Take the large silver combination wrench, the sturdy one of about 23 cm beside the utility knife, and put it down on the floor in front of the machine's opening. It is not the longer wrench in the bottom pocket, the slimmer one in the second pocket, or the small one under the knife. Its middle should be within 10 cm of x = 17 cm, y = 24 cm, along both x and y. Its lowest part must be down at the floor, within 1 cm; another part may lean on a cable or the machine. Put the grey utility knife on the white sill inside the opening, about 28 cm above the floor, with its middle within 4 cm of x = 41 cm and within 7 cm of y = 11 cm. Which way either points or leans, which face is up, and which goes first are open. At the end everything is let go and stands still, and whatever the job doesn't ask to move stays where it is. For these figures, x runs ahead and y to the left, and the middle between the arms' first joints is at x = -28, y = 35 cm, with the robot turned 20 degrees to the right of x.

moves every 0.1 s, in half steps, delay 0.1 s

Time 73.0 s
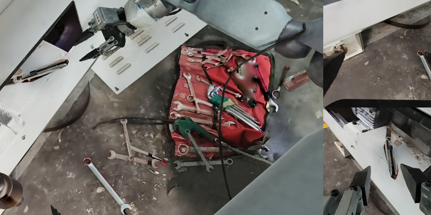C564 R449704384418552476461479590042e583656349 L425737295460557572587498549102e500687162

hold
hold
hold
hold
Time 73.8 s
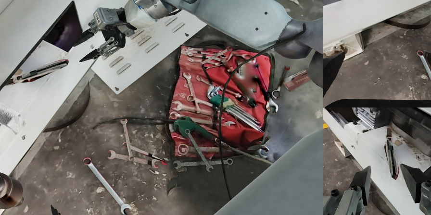C564 R449704384418552476460479590042e584656349 L425737295460557572587498549102e500687162

hold
hold
hold
hold
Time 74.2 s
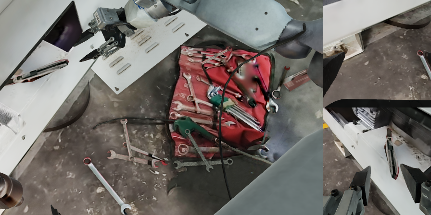C564 R449704384418552476460479590042e584656349 L425737295460557572587498549102e500687162

done
